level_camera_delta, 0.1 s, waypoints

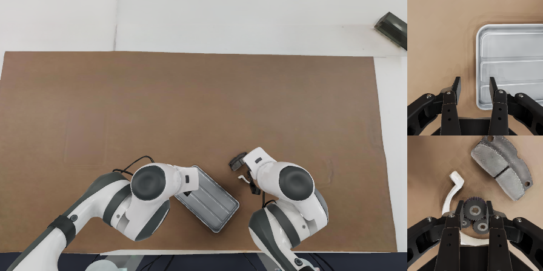R 201 736 -46, 1 100 -1, 16 1 99, 32. L -77 732 -69, 7 99 -7, 75 -10 -66, 45. Camera 764, 2 99 13, 100 -2 0

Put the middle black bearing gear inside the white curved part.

R509509494501499501469 L510512504500499500499
